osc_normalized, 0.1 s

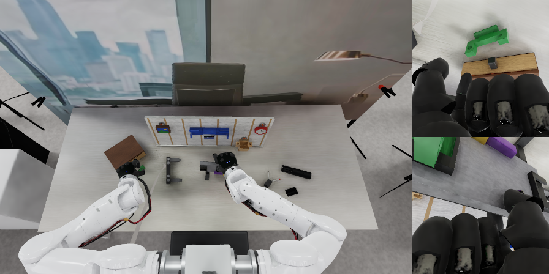R 429 -48 148, 8 49 -87, -99 13 -2, 12, tips -12 -137 189, -5 -154 187, -19 -118 105, -9 -115 98, 5 -116 88. L 431 319 106, 36 -47 -81, 63 76 -16, 24, tips -18 139 199, -12 165 191, -13 122 113, 1 121 103, 13 122 90. Camera 22 -5 1233, 45 1 -89, -2 -100 -2

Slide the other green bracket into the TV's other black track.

[0.000, 0.000, 0.000, 0.000, 0.000, 0.000, 1.00, 0.000, 0.000, 0.000, 0.000, 0.000, 0.000, 0.000, 0.000, 0.000, 0.000, 0.000, 0.000, 0.000, 0.000, 0.000, 0.016, 0.031, -0.059, 0.043, -0.004, -0.028, 0.44, 0.000, 0.000, 0.000, 0.000, 0.000, 0.000, 0.000, 0.000, 0.000, 0.000, 0.000, 0.000, 0.000, 0.000, 0.000]
